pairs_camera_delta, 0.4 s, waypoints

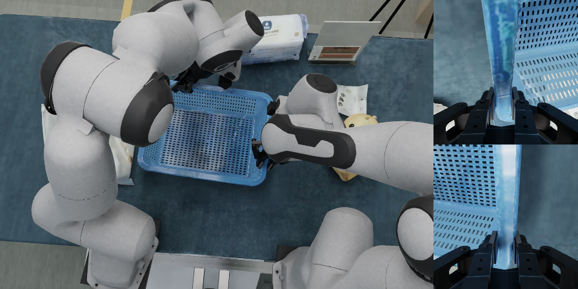R 129 50 1219, -28 55 79, 96 21 20, 17. L -111 -170 1288, -61 33 72, -13 85 -51, 17. Camera 1288, 0 -29 -96

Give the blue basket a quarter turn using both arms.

R: position x=+11 y=-16 z=-13 rotation rx=+0.1 ry=-1.4 rz=-5.5 grip=-16 | L: position x=-9 y=+8 z=-21 rotation rx=-0.3 ry=-1.7 rz=-5.9 grip=-17
